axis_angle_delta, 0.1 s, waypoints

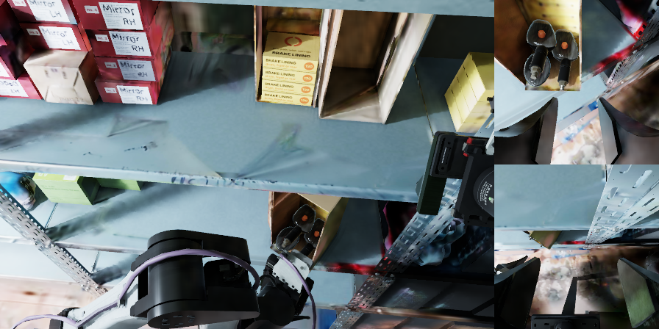R 211 -297 480, 81 -1 -58, -3 -100 -1, 86. L 204 -120 132, 82 -51 -28, -52 -85 2, 45. Camera -85 -39 904, 59 5 -81, 9 -100 0

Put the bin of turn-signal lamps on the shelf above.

right position: -0.7 0.6 0.2; rotation: -0.50 -0.36 0.79 1.9; gripper: 8.7
left position: 0.2 -0.4 0.4; rotation: -0.49 -0.73 0.47 2.0; gripper: 4.4
